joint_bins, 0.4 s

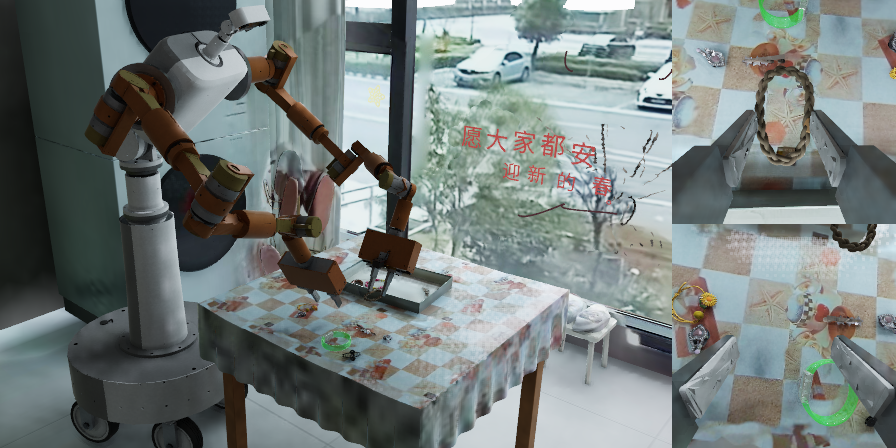R joints 13 45 0 -101 53 42 7, 423 -168 84, 19 47 -86, 96 -26 7, 60. L joints -14 90 -33 -44 -72 67 59, 522 -50 77, -15 -51 -84, -96 27 0, 34. Camera 999 -1677 881, -32 88 -34, 94 34 0

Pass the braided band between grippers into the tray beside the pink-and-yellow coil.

116 151 172 180 176 141 62 179 128 128 128 128 128 128 128 93
